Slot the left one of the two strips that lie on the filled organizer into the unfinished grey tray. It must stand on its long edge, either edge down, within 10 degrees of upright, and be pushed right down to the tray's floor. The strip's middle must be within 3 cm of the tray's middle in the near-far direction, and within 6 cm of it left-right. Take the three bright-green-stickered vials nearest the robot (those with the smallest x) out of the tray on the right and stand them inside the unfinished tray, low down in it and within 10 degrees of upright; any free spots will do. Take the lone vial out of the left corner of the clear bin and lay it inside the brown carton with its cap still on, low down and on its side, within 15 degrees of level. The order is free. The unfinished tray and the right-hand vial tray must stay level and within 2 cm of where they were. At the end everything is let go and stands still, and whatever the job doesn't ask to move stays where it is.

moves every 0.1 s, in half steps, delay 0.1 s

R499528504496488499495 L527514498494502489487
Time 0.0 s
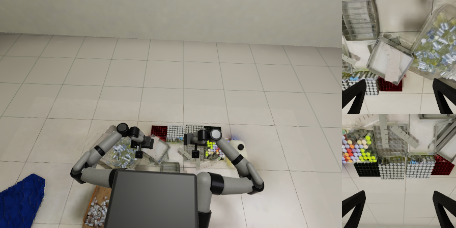C555 R542775387503596529400501505089e601735313 L462787382503600501400503507089e400732324

R502558509491476496495 L554528498491502477487
R500556508490480498500e487506520 L552530495491502477493
R496554507492478498493e487500520 L552532495491504477488e516516518
R503552513495472497493 L560532497489504475487e522520521
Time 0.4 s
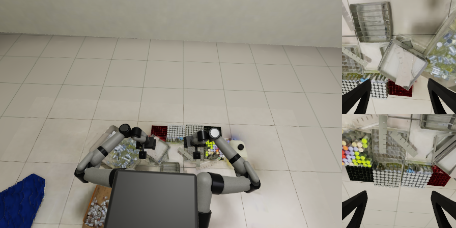C555 R541785388500597523401503489081e598739317 L471793381517598494402517506071e402737327

R505548513495480497500 L547520500494504480492
R493554505492478500494 L553518501495504478487
R495564505490472498494e473522529 L560530499489504475487
R499560504490480498500e478512524 L552528497490502479493
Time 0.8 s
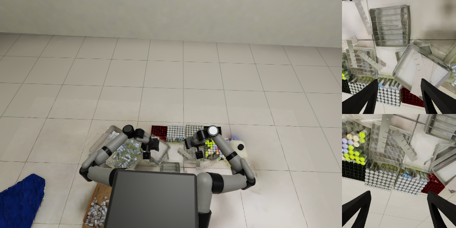C555 R543796391499598520404505472071e594743321 L481798381530594488405531507049e406743330

R495554503490478498494 L554526496491502477488
R499552514492474498494 L562528497490504473488
R497548512494480499500 L551526499491502477493
R491556504492478500494 L552524495493502478487
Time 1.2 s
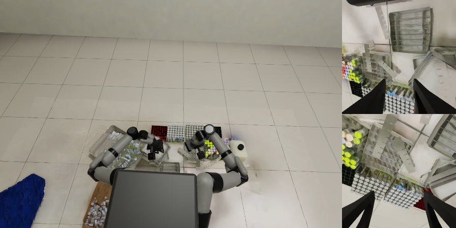C555 R543806392499599514410505457065e589748326 L492804380544588480411545505037e412753332

R494564507490472500494 L559526501492504474487
R502552502491480496500 L551526499491502477493
R497552505491476496493 L528512496494502489500
R500564510489470495493 L506496501
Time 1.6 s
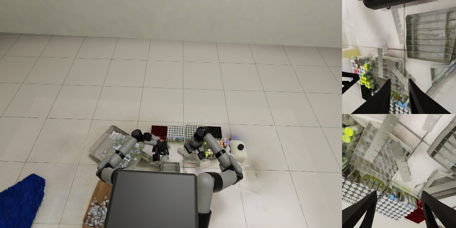C555 R542816393498600508418503444056e584748330 L500809379553581475417556504023e418760333

R498554508492476498500e479446532 L499494506
R501550513495472497494e463420545 L501494504
R507548524495470495494 L501494504
R507530524497480495500 L501494504
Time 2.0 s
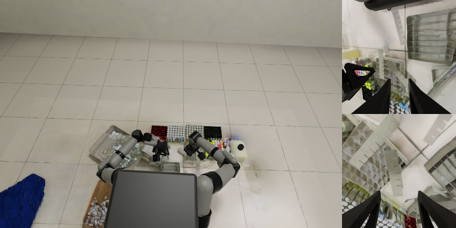C555 R543831392499600499430499429045e578740336 L500809379553581475417556504023e418760333

R496530526502490498500 L501494504
R495546521502494500500 L501494504
R503560507498494498500 L500496502
R498540500
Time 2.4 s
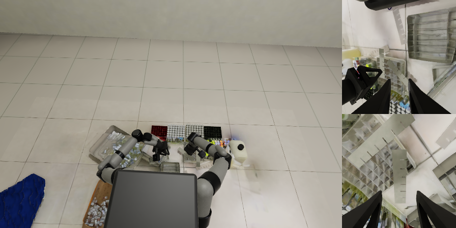C555 R543839396500600500434500425045e569737342 L500808379554581476417556504023e418761333

R493528505
R497532503e467506511
R504534501e465506511
R500526502
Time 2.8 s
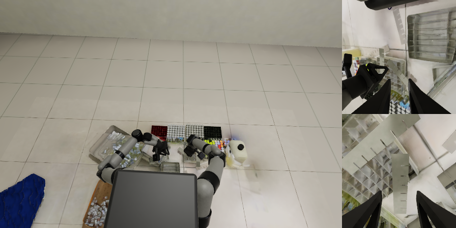C555 R543846396500600499434500425045e563739344 L500808379554581476417556504023e418761333

R495518505
R498518500
R501520496e472498508
R501520496e470498508
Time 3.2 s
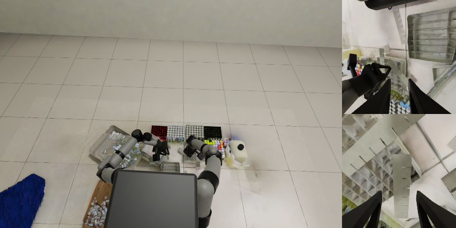C555 R542849397500600500434500425045e559740346 L500808379554581476418556504023e418761333

R499512506
R497506512
R499506506
R501504504
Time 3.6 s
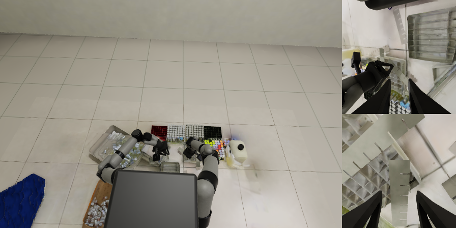C555 R542850397501600500434501425045e556740346 L500808379554581476418556504023e418761333

hold
hold
hold
hold
hold
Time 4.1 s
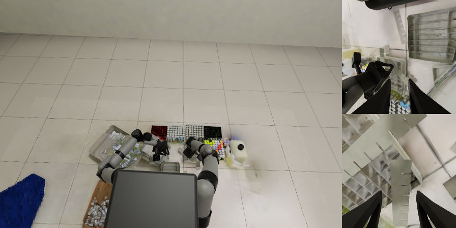C555 R542851397500600500434501425045e556741346 L500808379554581476418556504023e418761333

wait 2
R500506500500500500500
R498512500
R497512497
R497514497
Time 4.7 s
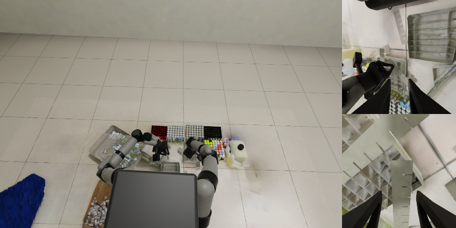C555 R542853397501600501434501425045e555742346 L500808379554581476418556504023e418761333

R498514500e483504502
R500512498e485504501
R498510498
R500510500
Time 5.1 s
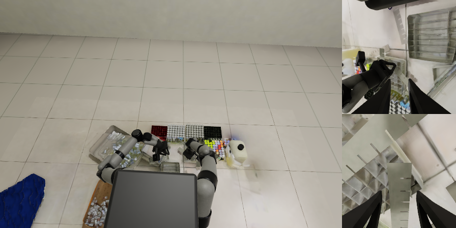C555 R542855397500600501434501425045e553743346 L500808379554581476418556504023e418761333

R500512498
R501512496
R502512498
R502514498
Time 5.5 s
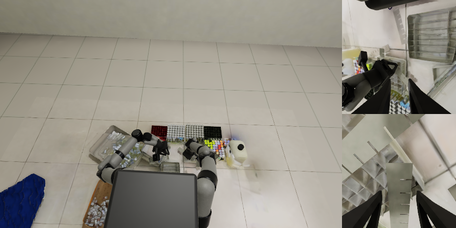C555 R541857398500600502434502425045e553745346 L500808379554581476418556504023e418761333

R500500500500500500500
R500500500
R502498498
hold
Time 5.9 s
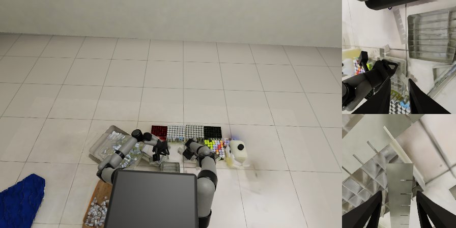C555 R541857398500600502434501425045e553746346 L500808379554581476418556504023e418761333

hold
R502498498500500500495
R504498499500500498495
R504500501500500498492
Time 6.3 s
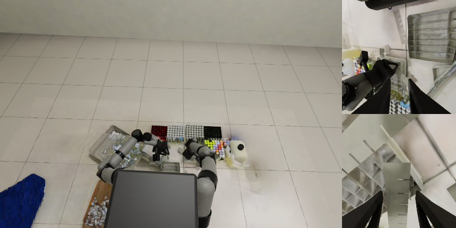C555 R540857397499600501434500425041e553746346 L500808379554581476418556504023e418761333

R506500501500500498492
R504500501500500498492
R504500501500500498492
R504500501500500498492
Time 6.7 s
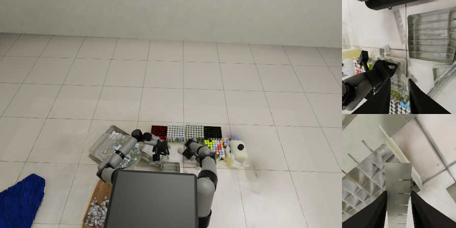C555 R540857397499600501434500425028e553745346 L500808379554581476418556504023e418761333

R504498501500500498492
R506498501500500498492
R504500501500500498495
R504500501500500498495
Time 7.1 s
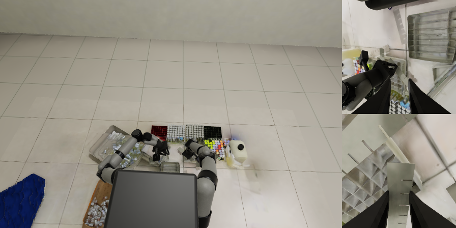C555 R540857397499600501434500425026e553745346 L500808379554581476418556504023e418761333

R504500501500500498506
R504500501
hold
R504500501
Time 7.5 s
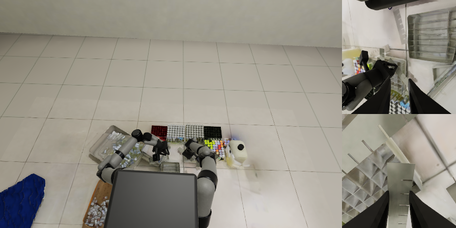C555 R540857397499600501434500425026e554744346 L500808379554581476418556504023e418761333

R506498501
R504500501
hold
R500470498
R501440496
R505426503
R507436497499508504500
R496446481493514511500e526448495
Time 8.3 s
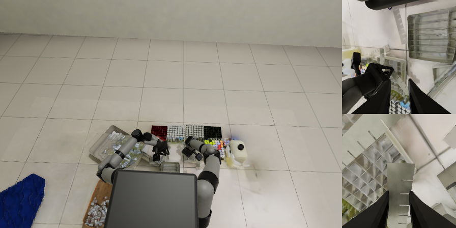C555 R538845397497600502433499426026e560737345 L500808379554581476418556504023e418761333

R487460475490518518500e524462493
R484468480491520523500
R476474480490524528500
R473478474489526530500
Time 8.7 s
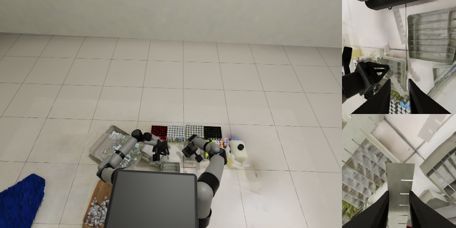C555 R535839391483598495424484437026e565731344 L500808379554581476418556504023e418761333

R470480471490524528500
R470482469488524528500
R470484469488524528500
R472484469488524528500e548518470
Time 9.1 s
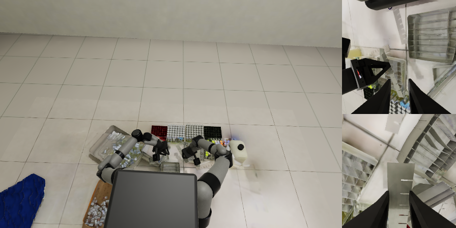C555 R529835386463592492420464452026e572731340 L500808379554581476418556504023e418761333

R472482469488526528500e551522466
R476488462486526526500
R479492456484524525500
R473488465488524526500
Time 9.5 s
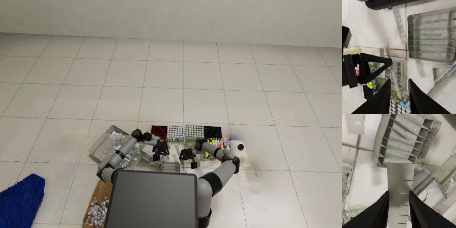C555 R523831380444583493422445470026e580734334 L500808379554581476418556504023e418761333

R470484467488524526500e539522464
R472484467488524526500e540526460
R475486464486524528500 L511514496
R478490462486524526500 L520528492
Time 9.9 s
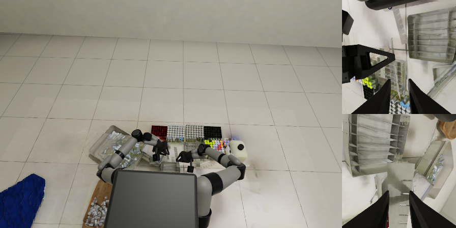C555 R516827374429570498431429487026e586737328 L500808380554581476418556505023e419761333

R484492478492516517500 L518524492
R484490480493512515500e521522472 L514524493
R482488480492514519500e522526466 L513524495
R483492474490516518500 L518526494
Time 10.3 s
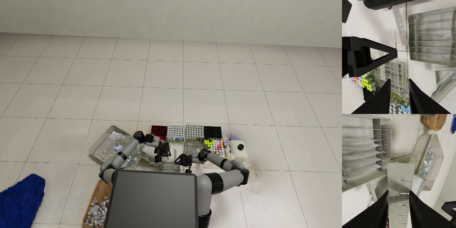C555 R512824372420561503439420497026e590740324 L504812378554581476418556505023e421764333

R493500478494510509500 L511518494
R496498491 L509514498
R497498497e507516487 L507514497
Re507520485 L509516496
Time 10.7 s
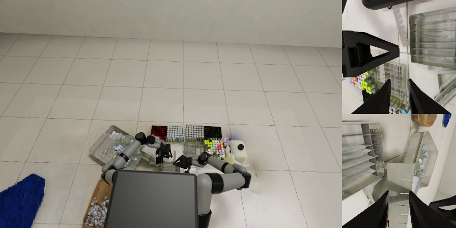C555 R511824369418557505443418502026e592742320 L506815377554581476418557505023e422767332

R499502494 L507516497
R500504490 L509514498
R500502492 L508514500
R499500494 L507512497
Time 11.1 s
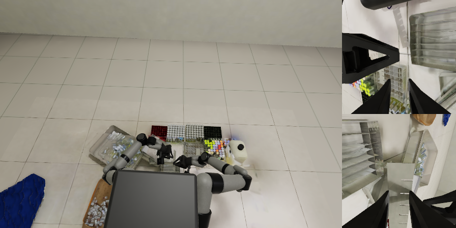C555 R512824369418557506443418503026e593744319 L507817377554581476418557505023e423768332

R499500494e505514489 L502508498
R499500494e505514489 L500504500
R500502492
R500502492
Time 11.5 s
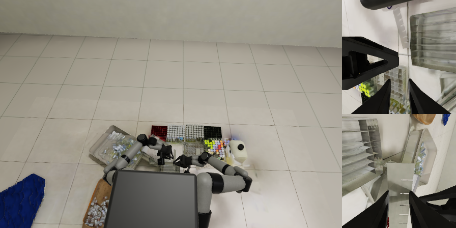C555 R512824370418557506443418502026e593745318 L508818376554580476418557505023e424769332

R498500491
R497500493
R499500494
R499500494
R499500494
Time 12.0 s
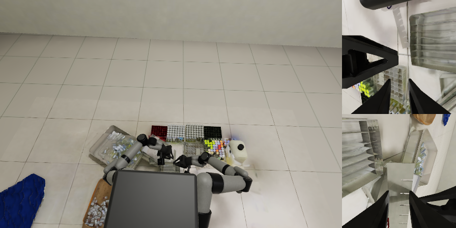C555 R512824370418557506443418502026e593745318 L507818376554581476418557505023e424769332

R499500494
R499500494
R499500496
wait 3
L504504501
L506508499
L509508498
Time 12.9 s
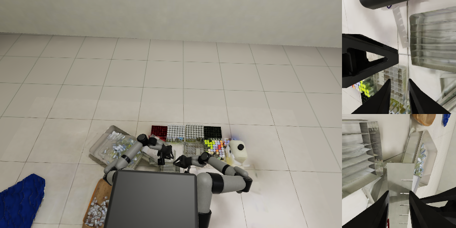C555 R512824369418557505443418502026e593745318 L508819377554581476418557505023e425770332

L507510497
L508510500498500500500
L506510499
L507510497
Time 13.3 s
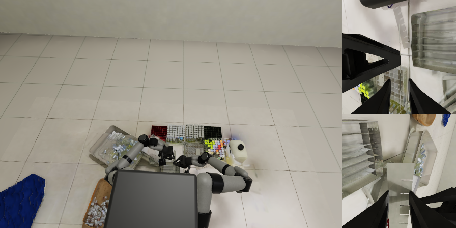C555 R512824369418557505443418502026e593745318 L510820377554580476418557504023e426771332

L509510498498500498500
L507508497
L503506497
hold
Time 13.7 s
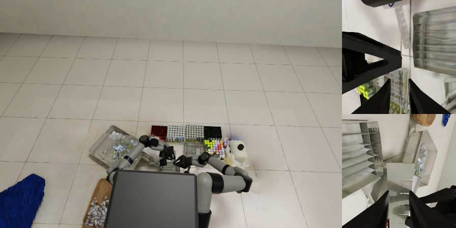C555 R512824369418557505443418502026e593745318 L511822377555580476418557503023e428772332

hold
hold
hold
hold
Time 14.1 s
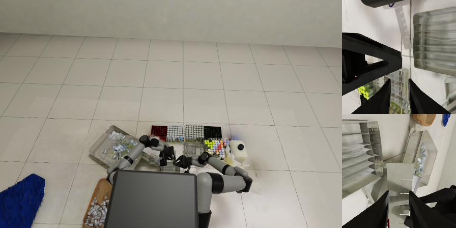C555 R512824369418557505443418502026e593745318 L511822376555580475418558503023e428772331

hold
L498500500500502500476
L500500500500500500476
L500498500500500500489
